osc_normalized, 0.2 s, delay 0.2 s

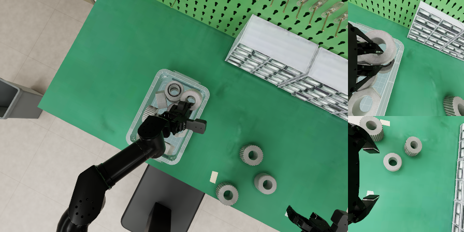R 486 -433 181, 31 11 -95, 16 -99 -6, 106. L 690 193 150, 58 -25 -78, -81 -32 -49, 32. Camera 567 216 967, 7 3 -100, 43 -90 0

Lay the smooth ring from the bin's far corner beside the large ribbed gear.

[0.000, 0.000, 0.000, 0.000, 0.000, 0.000, -1.00, 0.003, 0.002, 0.000, 0.002, 0.004, 0.001, 1.00]
